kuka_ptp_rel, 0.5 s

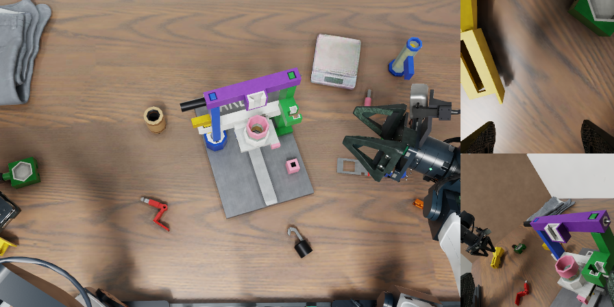R joints -16 69 30 30 -80 24, 290 -161 273, 44 90 -2, 76 -38 -53, 91. L joints 52 84 56 -55 6 2, 173 455 110, 16 5 -99, 77 -63 10, 57. Camera 22 38 925, 33 0 -95, 0 -100 0

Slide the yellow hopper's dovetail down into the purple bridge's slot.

R: GRIP(91.0)
L: PTP_REL {A1 3.19, A2 3.91, A3 0.93, A4 2.06, A5 -1.51, A6 -4.25}
L: GRIP(58.1)
